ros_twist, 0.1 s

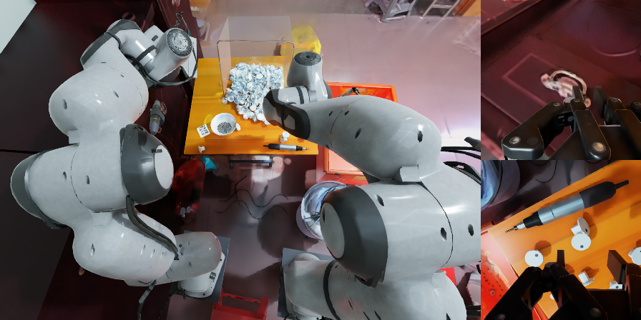R 537 -72 90, -1 0 -100, 34 94 0, 57. L 667 470 239, 42 61 -67, -82 -6 -57, 23. Camera 67 0 845, 36 12 -92, 16 -98 -7

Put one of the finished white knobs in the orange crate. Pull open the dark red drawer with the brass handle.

right_twist: {linear: {x: 0.012, y: 0.003, z: -0.118}, angular: {x: 0.00, y: 0.00, z: 0.00}}
right_gripper: {position: 0.058}
left_twist: {linear: {x: 0.016, y: 0.054, z: -0.063}, angular: {x: 0.00, y: 0.00, z: 0.00}}
left_gripper: {position: 0.022}
